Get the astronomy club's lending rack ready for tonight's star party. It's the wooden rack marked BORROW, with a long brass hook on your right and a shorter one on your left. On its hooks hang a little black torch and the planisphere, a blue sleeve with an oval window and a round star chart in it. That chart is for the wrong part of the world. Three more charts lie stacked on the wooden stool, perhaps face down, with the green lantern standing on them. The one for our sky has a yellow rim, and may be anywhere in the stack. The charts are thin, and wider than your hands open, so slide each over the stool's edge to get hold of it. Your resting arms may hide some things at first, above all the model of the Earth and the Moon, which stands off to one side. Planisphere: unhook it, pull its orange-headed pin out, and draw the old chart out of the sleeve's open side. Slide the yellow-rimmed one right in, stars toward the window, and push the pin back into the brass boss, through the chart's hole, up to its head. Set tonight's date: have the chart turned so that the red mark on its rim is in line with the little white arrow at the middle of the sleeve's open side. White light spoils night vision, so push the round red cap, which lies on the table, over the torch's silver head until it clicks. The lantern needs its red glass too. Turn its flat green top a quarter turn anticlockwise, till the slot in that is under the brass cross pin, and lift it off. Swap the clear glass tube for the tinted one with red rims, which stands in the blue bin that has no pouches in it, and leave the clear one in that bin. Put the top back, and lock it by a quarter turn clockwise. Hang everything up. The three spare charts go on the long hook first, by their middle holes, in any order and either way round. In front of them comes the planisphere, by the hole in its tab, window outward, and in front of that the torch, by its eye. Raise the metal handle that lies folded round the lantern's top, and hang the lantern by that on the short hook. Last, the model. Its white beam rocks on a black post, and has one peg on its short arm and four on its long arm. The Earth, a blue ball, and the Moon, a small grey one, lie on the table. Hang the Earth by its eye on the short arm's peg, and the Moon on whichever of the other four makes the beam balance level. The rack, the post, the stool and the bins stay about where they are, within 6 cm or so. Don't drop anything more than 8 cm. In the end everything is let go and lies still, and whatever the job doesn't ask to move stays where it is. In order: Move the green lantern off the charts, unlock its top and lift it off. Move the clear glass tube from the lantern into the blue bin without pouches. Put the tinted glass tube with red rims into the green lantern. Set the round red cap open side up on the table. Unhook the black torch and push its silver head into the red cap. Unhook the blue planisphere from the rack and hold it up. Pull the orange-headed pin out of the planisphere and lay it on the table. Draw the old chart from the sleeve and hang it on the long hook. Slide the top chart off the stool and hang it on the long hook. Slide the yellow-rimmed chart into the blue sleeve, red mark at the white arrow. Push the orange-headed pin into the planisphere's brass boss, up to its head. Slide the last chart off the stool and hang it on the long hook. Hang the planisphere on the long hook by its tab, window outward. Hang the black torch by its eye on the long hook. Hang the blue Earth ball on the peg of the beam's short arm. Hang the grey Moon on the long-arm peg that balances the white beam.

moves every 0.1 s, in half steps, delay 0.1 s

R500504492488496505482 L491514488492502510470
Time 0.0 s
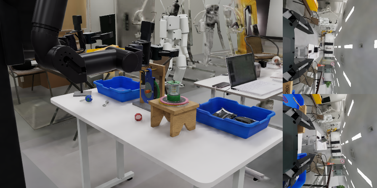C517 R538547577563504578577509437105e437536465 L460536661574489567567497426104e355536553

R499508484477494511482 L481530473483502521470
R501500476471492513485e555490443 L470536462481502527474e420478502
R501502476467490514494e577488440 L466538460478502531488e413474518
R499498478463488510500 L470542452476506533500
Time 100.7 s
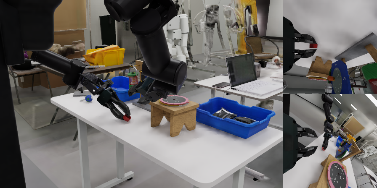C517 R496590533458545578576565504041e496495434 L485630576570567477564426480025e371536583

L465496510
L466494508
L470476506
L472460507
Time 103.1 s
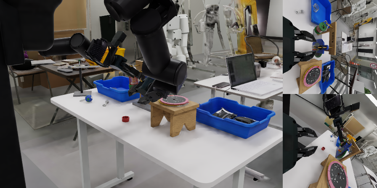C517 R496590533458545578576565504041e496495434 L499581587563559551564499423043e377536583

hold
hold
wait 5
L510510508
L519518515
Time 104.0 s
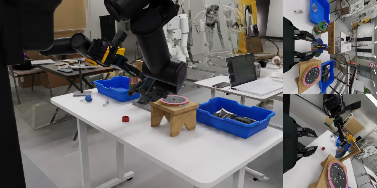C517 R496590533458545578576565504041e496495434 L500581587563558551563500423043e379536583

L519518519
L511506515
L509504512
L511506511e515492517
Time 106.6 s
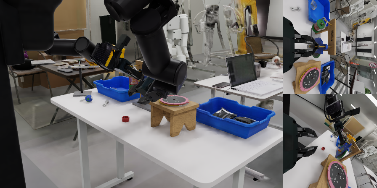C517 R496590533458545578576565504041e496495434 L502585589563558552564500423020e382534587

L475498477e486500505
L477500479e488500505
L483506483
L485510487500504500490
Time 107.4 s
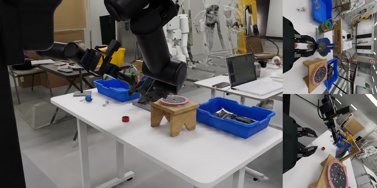C517 R496590533458545578576565504041e496495434 L493592582567557547558499418020e374534588

L461568480502516502490
L475542487502510502490
L479540489500506502490
L487540489500508500490
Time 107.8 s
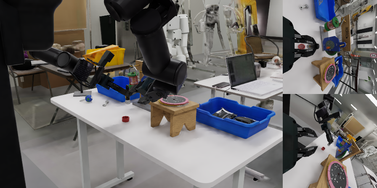C517 R496590533458545578576565504041e496495434 L487602579571557541550500413020e369534588

L481548489500508502490
L484536491
L492528496
L498524496
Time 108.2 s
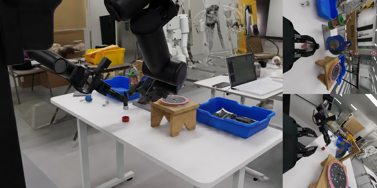C517 R496590533458545578576565504041e496495434 L484610578572558538547500412020e368535587

L502520496
L500518496
L500514496
L502514496
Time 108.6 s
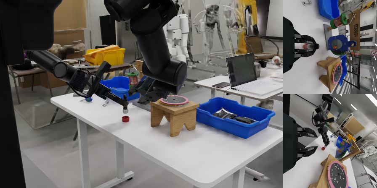C517 R496590533458545578576565504041e496495434 L484614578572558538547500412020e369535585

L502514496
L502512494
L502506496
L502500496
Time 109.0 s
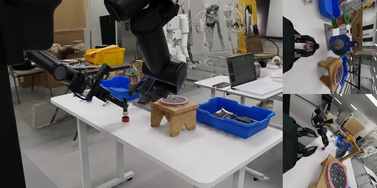C517 R496590533458545578576565504041e496495434 L484617577572558538547500412020e370536584

L502498496
L502498496
L502498496
L502498496
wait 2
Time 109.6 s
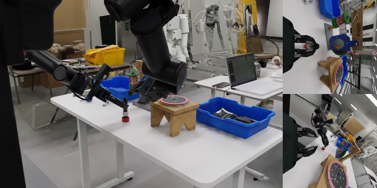C517 R496590533458545578576565504041e496495434 L484617577572558538547500412020e370536583

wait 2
L500506500500502500490
L500512500
L498512500
L498512500
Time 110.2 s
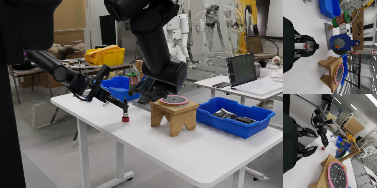C517 R496590533458545578576565504041e496495434 L484618577573558537546500411020e370536583

L500514500
L498516500
L500516500
L498516502
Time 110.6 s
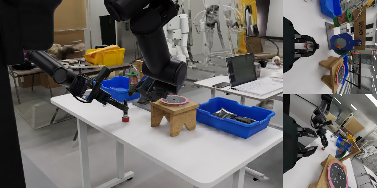C517 R496590533458545578576565504041e496495434 L484620577573558537546500411020e371536582

L498514502
L498516502
L498518502
L498518504
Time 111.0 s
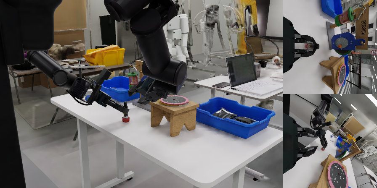C517 R496590533458545578576565504041e496495434 L484623576573558537546500411020e373537580

L500516504
L496514504
L492514504
L500500500500500500490
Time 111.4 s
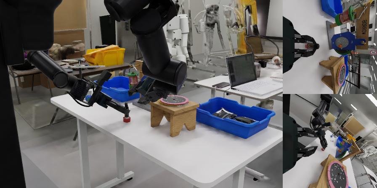C517 R496590533458545578576565504041e496495434 L486623576574556537546499411020e374537579

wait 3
L498502500500500500521
L498502500500500500521
L500502500500500500518
L502500500500500500508
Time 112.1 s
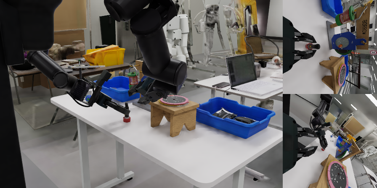C517 R496590533458545578576565504041e496495434 L485623576574556537546499411035e374537578

hold
hold
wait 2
L486472495
L473446487
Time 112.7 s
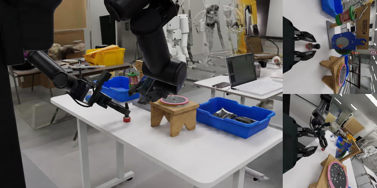C517 R496590533458545578576565504041e496495434 L485622576574556537546499411039e373537579

L464434490492494502500
L466432494484486503500
L479442511478480503500
L491456520474476505500
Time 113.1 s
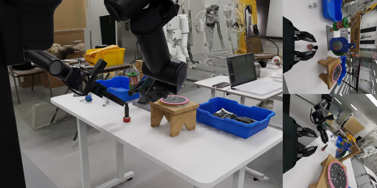C517 R496590533458545578576565504041e496495434 L479610575570561538552494415039e365535585

L495466530474474505490
L497466528474474505490
L493472530474474507492
L497468530474474505500
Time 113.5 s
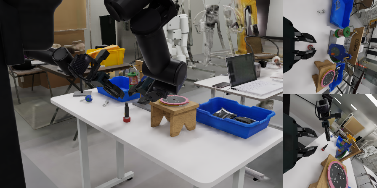C517 R496590533458545578576565504041e496495434 L478604579560571537567481428032e362534587

L496468532474472505500e494502492
L494470532474472505500e497504490
L497470528474474505500
L497468528474474505500
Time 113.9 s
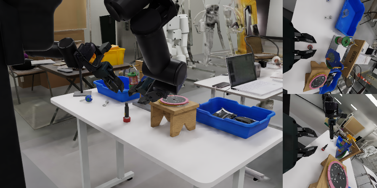C517 R496590533458545578576565504041e496495434 L477598584550580532580472447030e362535586

L499466528474474505500
L499466528474472505500
L500468530474472505500
L503468528474474505500
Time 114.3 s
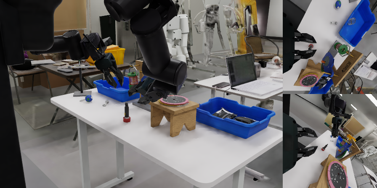C517 R496590533458545578576565504041e496495434 L475592589540588524589467469030e364535586

L506468530476474505500
L510468531476472503500
L515472529474472505500
L515478527474472505500
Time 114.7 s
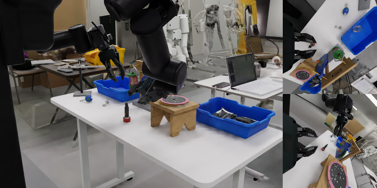C517 R496590533458545578576565504041e496495434 L476587593533593514594468493030e369535585

L525478527474474505500
L527482525474474505500e546488532
L535484528474472505500e549476557
L535488526478474507500
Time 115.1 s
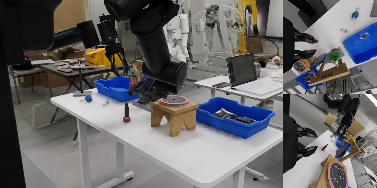C517 R496590533458545578576565504041e496495434 L481583597528596499594472518030e378534587

L543490524478476507500
L549492518476476507500e565472531
L555494519474474507500e569470523
L559496519476476505500
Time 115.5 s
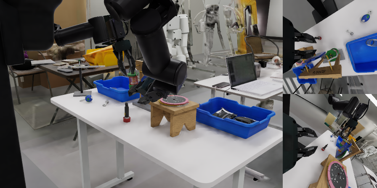C517 R496590533458545578576565504041e496495434 L489582600524596486590483539030e390529594

L539496512486484503500
L531496512488486503500
L532498508486486503500e535470524
L533496512486484501500e535466530
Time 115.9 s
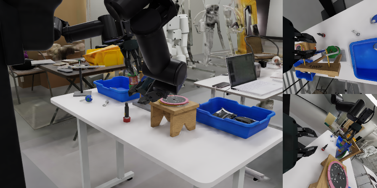C517 R496590533458545578576565504041e496495434 L497582601524594477585491552030e400525595

L523498517494490504500
L517500511494492504500
L518498503492494502500
L516498507492492502500e515476523
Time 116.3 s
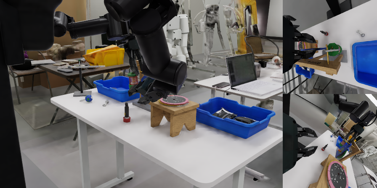C517 R496590533458545578576565504041e496495434 L502582603524593472581496558030e405520599

L516498507494492502500e513474527
L513500515498494502500
L514500509496494502500
L510500504
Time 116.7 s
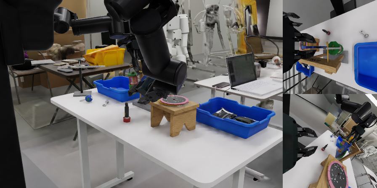C517 R496590533458545578576565504041e496495434 L505582604525592469578500563030e408517601

L506496502e503486518
Le497488518
L498500510
L500500504
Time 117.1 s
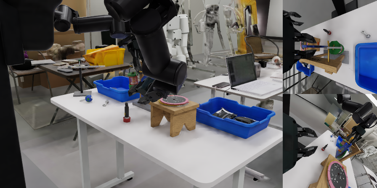C517 R496590533458545578576565504041e496495434 L506582604525591468577501564030e410515603

L498500504
hold
hold
hold
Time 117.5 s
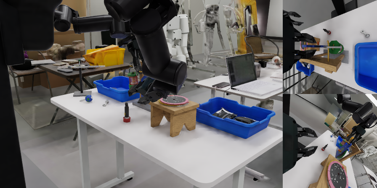C517 R496590533458545578576565504041e496495434 L506582604525591468577501563030e410515603

hold
hold
L506516494
L511530489
L509532484
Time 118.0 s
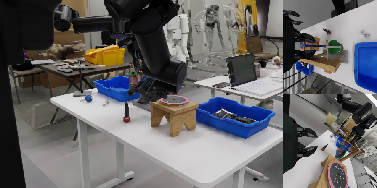C517 R496590533458545578576565504041e496495434 L507584604525592469577501564030e410514603

L507526486e506492506
L505524488e503490512
L502518500
L502516498
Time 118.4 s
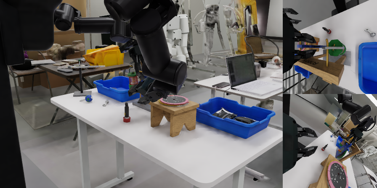C517 R496590533458545578576565504041e496495434 L508589601525591468577501564030e412513602

L506514494
L506508492
L504508494e500498504
L506510494e502498502
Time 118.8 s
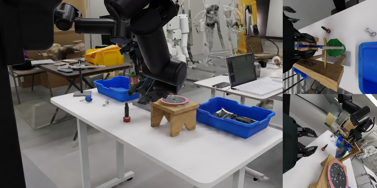C517 R496590533458545578576565504041e496495434 L508591601525591468577501564030e413513602

L502508500
L502504498500500498470
L502500496500500498470
L500502498500500498479
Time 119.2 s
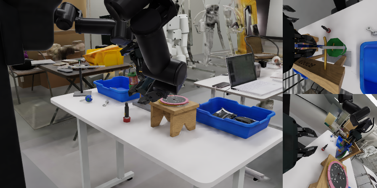C517 R496590533458545578576565504041e496495434 L509592600525591468577501564017e413512602

L500502500500500500489
L500502500500500500489
L500502502500498500489
hold
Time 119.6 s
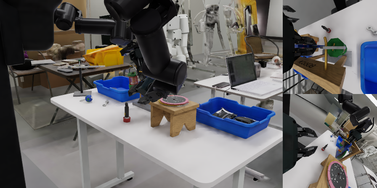C517 R496590533458545578576565504041e496495434 L509592600526591468577500564012e413513602

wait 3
R496496506504492490500 L494498496
R491490514509484480500 L488494491
R487484521513480475500 L473496479
R487484523513480473500 L466496468
R485486523513480473500 L460498462
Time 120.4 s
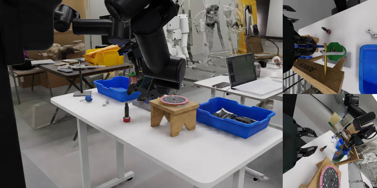C517 R494589535456547576584552517041e496495434 L506592598526591469576500565012e409515603

R485484523515478471500 L462498464
R485484523515478471500 L468496468
R487484523513480473500 L471492471
R485484523513480473500 L471494471
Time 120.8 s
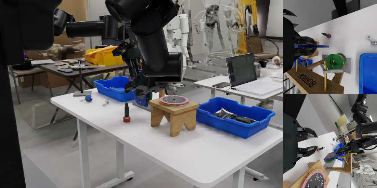C517 R491586539454549574589531535041e497496435 L499591592527591469576500565012e401520603

R485484523515478471500 L469498472
R485484523515478473500 L473498475e475504511
R487484523515480473500 L477496479e479502513
R487482523515480471500 L478486493494502496490
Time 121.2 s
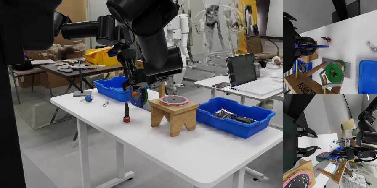C517 R488584544453552572586508550041e498496436 L493592588526591469576501565012e395522604

R485482523513478471500 L478480501490502492490
R487484523513478475500 L463472516485500485490
R489484523513480475500 L451462520479500479490
R493488516509488482500 L459470522483498485490e422520494
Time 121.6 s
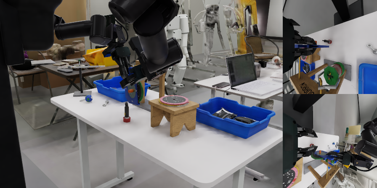C517 R486581548453555569576486563041e498496437 L487587589532586461577500564012e385523607

R489484515511486483500 L457472520481496483490e423524478
R489486517513482475500 L451464512471498475490
R493488516509488484500 L459478516481498485490
R491486518509486484500 L465484520483496485490e450518465
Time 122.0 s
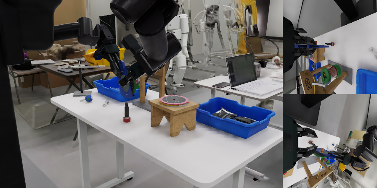C517 R484579550454557568566470569041e499496438 L478582593543575449576500565012e368527604

R489486519513480475500 L464474506475498477490e446524449
R487480525515478471500 L449484513469494474490
R489480525515480471500 L449484513469496474490
R489478527515480471500 L453488516473496477490e474518451
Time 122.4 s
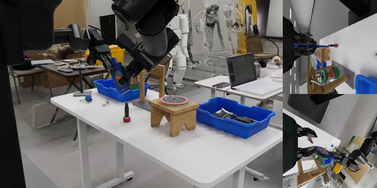C517 R482577554455560567549454574041e500497439 L470578594555556438575500566012e358530597

R487480525515478473500e498510508 L457490514475496479490e499530432
R487480525515478473500e498512508 L482490505483496487490
R487482523515478473500 L496494506494496496490
R485480523515478473500 L504490502
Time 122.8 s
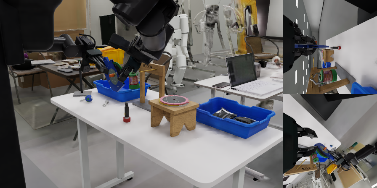C517 R479575558458562566526439575041e500498441 L463577597561542433573501568012e356533589

R487478527515478471500 L504490498e515508483
R487478527515478471500 L504492498e517510481
R485478525515478473500 L506490498
R487480525515478473500 L502494500
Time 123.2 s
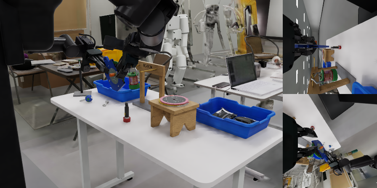C517 R477572562460564566500429570041e501499443 L463577596562541433573501568012e357534587

R485480525515478471500
R485480525515478471500
R483480523515478473500
R481488529515478473500
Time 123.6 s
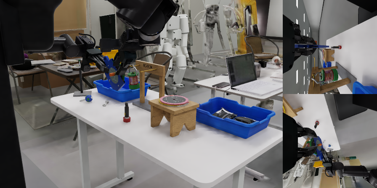C517 R475569567464566566474425560041e502500445 L463576596562541433573500568012e357534587

R476494533515478473500
R479494523509486484500
R483502517502494496500
R489514517
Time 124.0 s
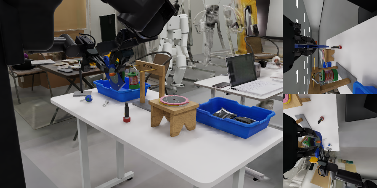C517 R471568572466566568456426550041e502503449 L463576596562541433573500568012e358534586

R489516517
R491514514
R494512510
R494512510
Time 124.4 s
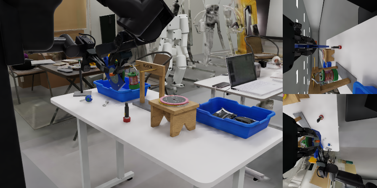C517 R470570575466566567455426550041e501506452 L463576596562541433573500568012e358534586

R496510510500500498500
R496510510
R496508508
R498506504
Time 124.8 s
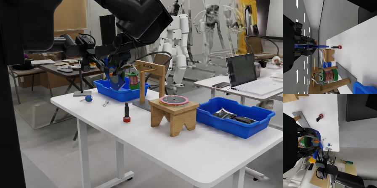C517 R469572577466566567455426550041e501508454 L463576596562541433573500568012e358534586

hold
hold
hold
R498512508500498500500
R493520514
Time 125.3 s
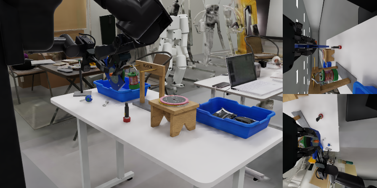C517 R469573578466566567455426550041e501508455 L463576596562541433573500568012e358534586

R491520516
R494512510
R494508508
R494508508
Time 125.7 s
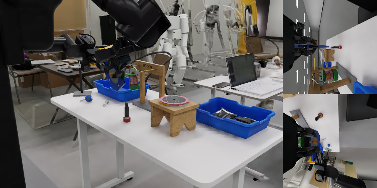C517 R468576580466566567454426550041e500511458 L463576596562541433573500568012e358534586

R492510510
R494510510
R494508510
R496508510
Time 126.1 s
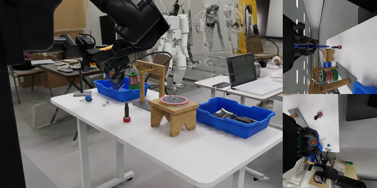C517 R466578582466566567454426550041e499512459 L463576596562541433573500568012e358534586

R496504508502498500460
R498502504502498500460
R498500500500500500471
R498500498500500500487
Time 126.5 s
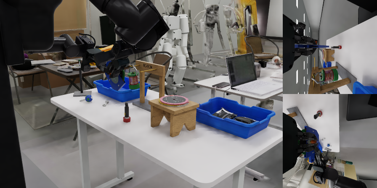C517 R466579583466565567454426549014e499513461 L463576596562541433573500568012e358534586

R498500498500500500487
R498500498500500502487
hold
hold
hold
